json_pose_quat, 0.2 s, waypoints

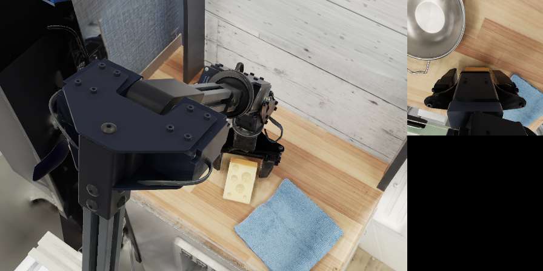R 295 26 20, -5 -2 -100, 39 -92 0, 56. Camera -12 -130 632, 44 31 -84, 58 -81 0
{"arm": {"position": [0.295, 0.026, 0.020], "rotation": [0.005, 0.980, 0.199, -0.025], "gripper": 0.056}}

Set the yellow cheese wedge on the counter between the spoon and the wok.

{"arm": {"position": [0.294, 0.023, 0.016], "rotation": [0.005, 0.981, 0.192, -0.028], "gripper": 0.052}}
